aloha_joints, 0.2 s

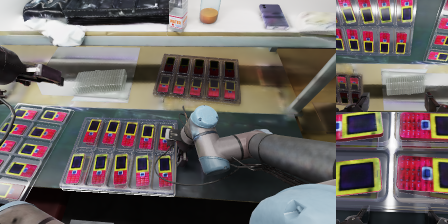R joints 106 -77 134 -151 -75 107, 356 4 7, -1 26 -97, 100 1 -1, 88. L joints 71 -126 113 -103 -81 -16, 379 363 415, 48 1 -88, 0 100 0, 88. Camera 65 -3 754, 56 7 -83, 7 -100 -4
[1.243, -2.199, 1.965, -1.805, -1.410, -0.280, 1.00, 1.846, -1.341, 2.335, -2.634, -1.309, 1.861, 1.00]

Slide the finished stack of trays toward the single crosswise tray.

[1.243, -2.199, 1.965, -1.805, -1.410, -0.280, 1.00, 1.923, -1.301, 2.280, -2.648, -1.316, 1.946, 1.00]
